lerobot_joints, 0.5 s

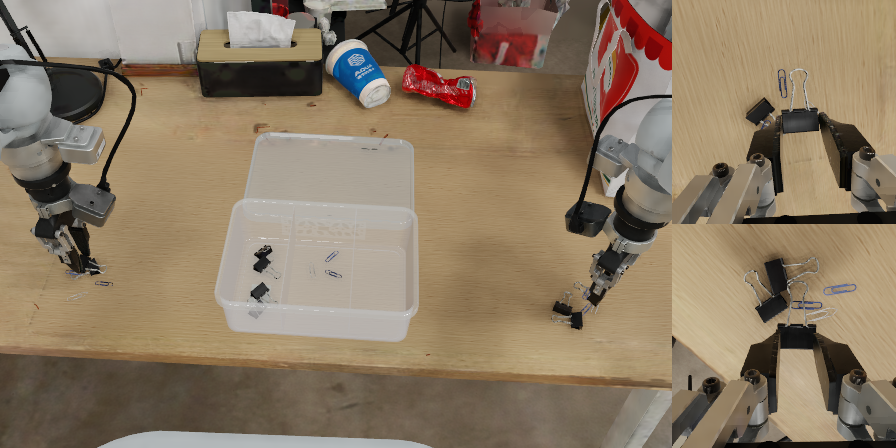R joints 58 70 -147 59 95 -27 -54, 598 -372 60, 0 0 -100, 75 -66 1, 24. L joints -50 -59 114 -52 -44 -2 71, 617 357 70, 0 0 -100, -99 12 0, 24. Camera 8 -15 865, 66 1 -75, 4 -100 1
{"right_j1.pos": 57.6, "right_j2.pos": 70.1, "right_j3.pos": -146.9, "right_j4.pos": 59.2, "right_j5.pos": 95.4, "right_j6.pos": -26.8, "right_j7.pos": -54.2, "right_grip.pos": 24, "left_j1.pos": -49.6, "left_j2.pos": -59.0, "left_j3.pos": 114.4, "left_j4.pos": -52.1, "left_j5.pos": -44.0, "left_j6.pos": -2.5, "left_j7.pos": 70.9, "left_grip.pos": 24}

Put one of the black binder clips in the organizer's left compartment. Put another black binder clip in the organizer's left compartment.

{"right_j1.pos": 60.4, "right_j2.pos": 70.8, "right_j3.pos": -145.1, "right_j4.pos": 64.0, "right_j5.pos": 97.7, "right_j6.pos": -27.8, "right_j7.pos": -49.6, "right_grip.pos": 0, "left_j1.pos": -53.8, "left_j2.pos": -63.0, "left_j3.pos": 112.6, "left_j4.pos": -59.4, "left_j5.pos": -46.5, "left_j6.pos": 7.9, "left_j7.pos": 70.7, "left_grip.pos": 0}
